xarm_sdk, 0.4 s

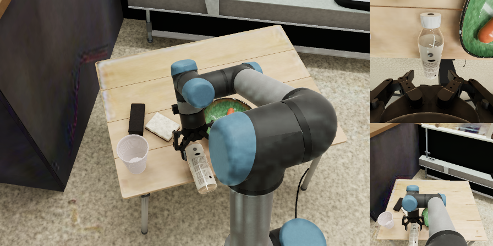R 375 125 93, -57 2 -82, -4 -100 0, 85. Camera -150 356 1171, 51 -18 -84, -33 -94 0
arm.set_servo_cartesian([375.0, 124.6, 92.7, -179.8, 34.9, -2.1])
arm.set_gripper_position(847)

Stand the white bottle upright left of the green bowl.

arm.set_servo_cartesian([374.0, 124.8, 67.9, -179.8, 35.0, -2.0])
arm.set_gripper_position(850)
